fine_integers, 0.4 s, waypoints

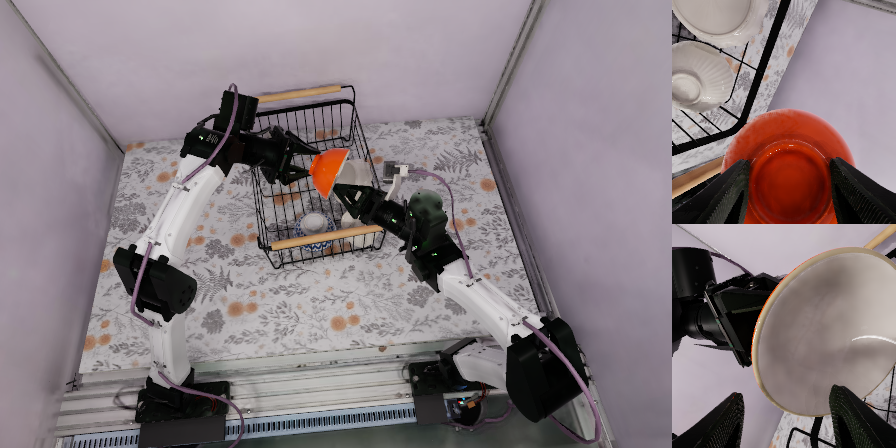R 330 -84 310, 64 77 -1, 43 -38 -82, 46. L 415 -19 304, 15 -82 -55, 45 -44 78, 47. Camera -128 -38 1000, 48 -3 -87, -9 -100 -2
33029,-8449,31017,-16766,718,-10076,4650,41510,-1853,30410,20747,5903,-1081,4675

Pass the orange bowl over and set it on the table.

34636,-7120,32944,-16621,505,-10484,4554,41558,-1822,30376,20768,5902,-1038,90
